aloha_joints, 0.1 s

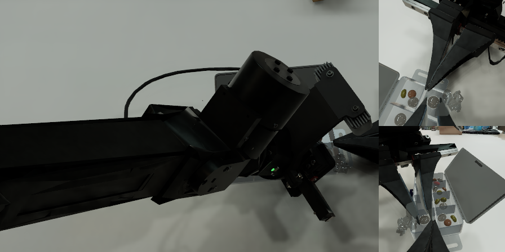R joints -8 126 67 -41 -77 -102, 354 -184 30, 8 97 -23, 100 -9 -1, 0. L joints -50 128 84 -1 10 11, 341 -156 28, 29 -66 -69, -91 -42 2, 13. Camera 5 0 695, 49 -1 -87, -1 -100 0
[-0.880, 2.229, 1.470, -0.010, 0.176, 0.185, 0.14, -0.141, 2.202, 1.174, -0.722, -1.340, -1.787, 0.00]

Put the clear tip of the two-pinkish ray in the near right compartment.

[-0.880, 2.228, 1.472, -0.003, 0.174, 0.185, 0.08, -0.142, 2.200, 1.158, -0.696, -1.277, -1.771, 0.00]
